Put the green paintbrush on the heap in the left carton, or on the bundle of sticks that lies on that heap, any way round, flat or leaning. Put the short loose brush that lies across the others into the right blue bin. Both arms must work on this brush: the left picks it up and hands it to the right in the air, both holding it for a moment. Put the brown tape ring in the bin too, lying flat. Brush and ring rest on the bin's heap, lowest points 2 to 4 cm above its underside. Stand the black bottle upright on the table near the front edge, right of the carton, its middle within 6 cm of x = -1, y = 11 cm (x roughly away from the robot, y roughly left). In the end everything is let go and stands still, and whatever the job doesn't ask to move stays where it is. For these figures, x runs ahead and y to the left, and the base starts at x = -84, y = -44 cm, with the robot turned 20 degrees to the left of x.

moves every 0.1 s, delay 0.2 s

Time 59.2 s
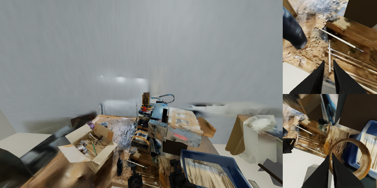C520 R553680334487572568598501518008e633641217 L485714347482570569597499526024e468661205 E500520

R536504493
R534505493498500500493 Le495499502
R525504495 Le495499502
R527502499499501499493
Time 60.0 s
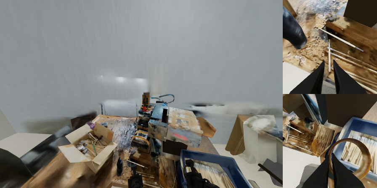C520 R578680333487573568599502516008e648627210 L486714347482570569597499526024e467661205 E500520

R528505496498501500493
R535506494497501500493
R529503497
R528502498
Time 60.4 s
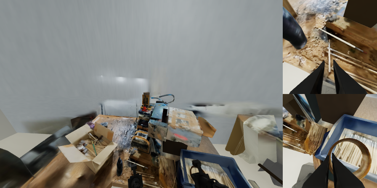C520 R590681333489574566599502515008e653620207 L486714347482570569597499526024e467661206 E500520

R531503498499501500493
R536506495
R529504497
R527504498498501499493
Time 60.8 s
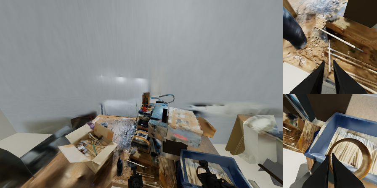C520 R601682333489575566599502515008e659613206 L486714347482570569597499526024e466661206 E500520

R530505499
R535507498497501499493e507486496
R540513501496502497493e503492499
R534517504495501499493
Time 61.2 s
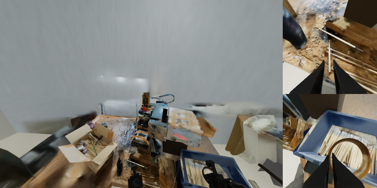C520 R613683333490576564599502514008e663607206 L485714347482570569597500526024e466661206 E500520

R527518503495501500493
R525518510495501499493
R522522515494501499493
R522520520495502499493
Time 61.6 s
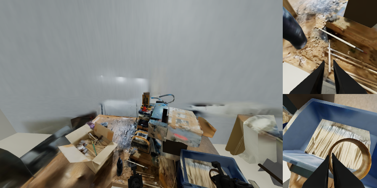C520 R626691334492581559599501512008e663606207 L485714347482570569597500526024e466661206 E500520

R516520518496502500493
R510519514497501500493
R508517511497501500493
R506513509
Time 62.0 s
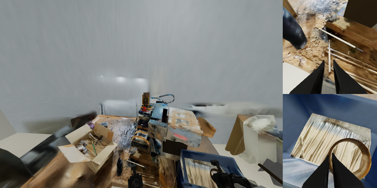C520 R634700339494585552599500511008e660611213 L485714347482570569597500526024e466661206 E500520

R504507507499500500493
R501506504
R499507502
R498509500
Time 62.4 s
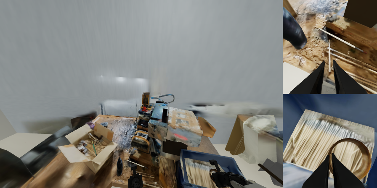C520 R636705342495587550599500510008e657615216 L485714347482570569597500526024e466661206 E500520

R498509500
R499507500
R499506502
R499506502
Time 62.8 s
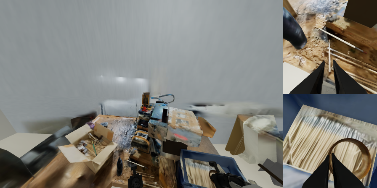C520 R636709341495587549599500511008e656617217 L485714347482570569597500526024e466661206 E500520

R499504501
R498501501
hold
hold
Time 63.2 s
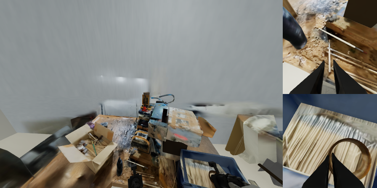C520 R637711342495587549599500510008e655618218 L485714347482570569597499526024e466661206 E500520

hold
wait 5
L500502499
L501505498
L500505498
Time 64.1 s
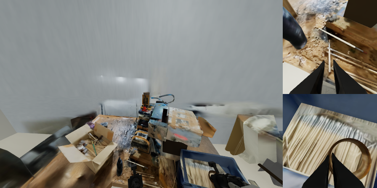C520 R636711342495587549599500510008e655619218 L485714347482570569597499526024e466661206 E500520

L500506497
L501506497
L502506497
L501506498
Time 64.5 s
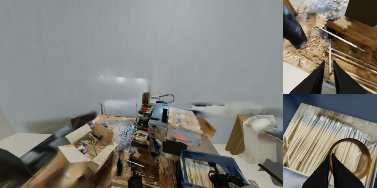C520 R636711342495587549599500510008e655619218 L485716347481570569596499526024e466661206 E500520

L501507499
L501508499
L501507499
L502506499
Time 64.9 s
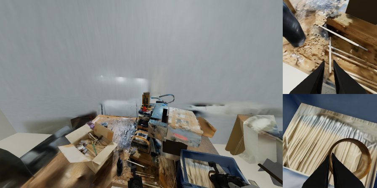C520 R636711342495587549599500510008e655619218 L485718346482570569596499527024e466661206 E500520

L502506500
L501509499
L500500500500500500500
L500500500
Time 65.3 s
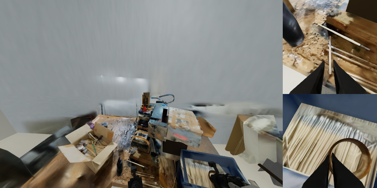C520 R636711342495587549599500510008e655619218 L485720347481569570596499527024e466661206 E500520

hold
L501501499
L501501499500500500476
L500502498500500500476
L500501499500500500490
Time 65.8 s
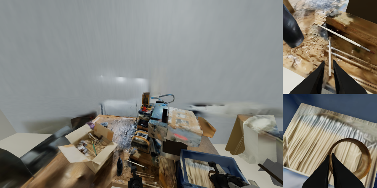C520 R636711342495587549599500510008e655619218 L485720348481569570596499527017e466661207 E500520

L500500499500500500495
L501499499500500500495
L501499499499500500495
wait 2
R500499500500500500519 L501484499500503500495
R500498500500500500519 L502469498500506500495
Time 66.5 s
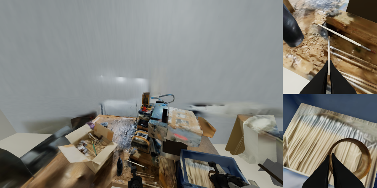C520 R636711342495587549599500510008e655619218 L485721347481569570596499527006e466661206 E500520

R500498500500500500515 L501471499501505500495
L501479499502509500495
L506483495501515500495
R499484499 L503485494501515501495
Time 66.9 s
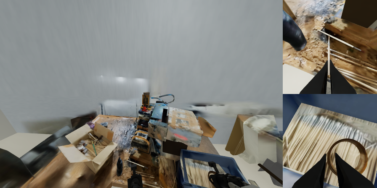C520 R636711342495587549599500510025e655618218 L487712347488569572598498518006e461661204 E500520

R497469499 L498487496501513501495
R496459500 L500488497501512500495
R502475498 L501492497500508500495
R489485494503497499500 L501491498501508501495
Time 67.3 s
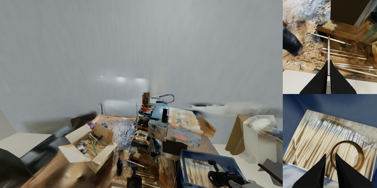C520 R634704343494586550599501510025e657616217 L489708344502568573600498499006e451660203 E500520

R475486491506496500500e508486491 L505489497501511500495
R466486488506495501500e507487489 L505487497501513500495
R466486489507491499511 L500486498502514501495
R469486492509489496511 L502484498502516501495
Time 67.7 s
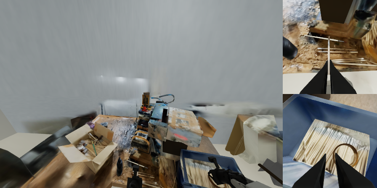C520 R626695341491583555599501515025e660611214 L492705341515568572598497482006e440659204 E500520

R479491493506492496506 L501488499501512501495
R476494492505490496500 L500487499501512501495e465488515
R471493493508487494500 L505484497502516500495e459485519
R467492492509484493500 L506482495502520500495
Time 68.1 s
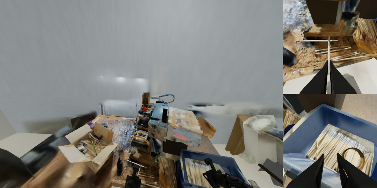C520 R617691340488577563596494526035e662608212 L493702340527567569594498466006e428656207 E500520

R466491493509484494500 L498481500503519502495
R468492493509484493500 L500480500503519501495
R468490495509484493500 L504479498503519500495
R467488496509484493500 L503481498503518501495
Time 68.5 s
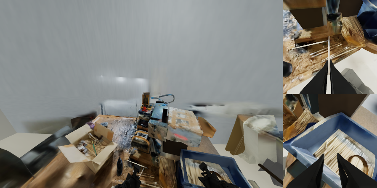C520 R605689336481570569588480544035e663607212 L497697337545566559581497442006e413650214 E500520

R468488497510484493500 L504482498503518501495
R467489496510484494500 L504481499503519500495
R467490495509484494500e497505501 L504480500503519500495
R467490496510484493500 L503480500503518501495
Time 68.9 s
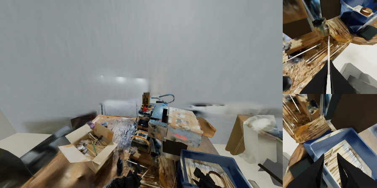C520 R591686334471563572572465559035e663607213 L500691333561565546562497421006e402643223 E500520

R466491495510485494500 L503480500503518500495
R464491495509485494500 L501487502502511500495
R464490496509484494500 L498493506502503501495
R465489498510484494500 L499497504
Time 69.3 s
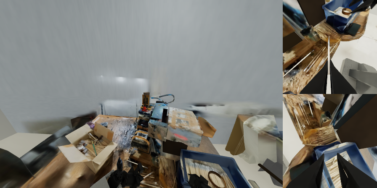C520 R579684332461557572553449568035e662609214 L503685331571564530539499408006e395637231 E500520

R465489498511484494500
R465490496510484494500
R464491496510485495500
R465490497510485495500
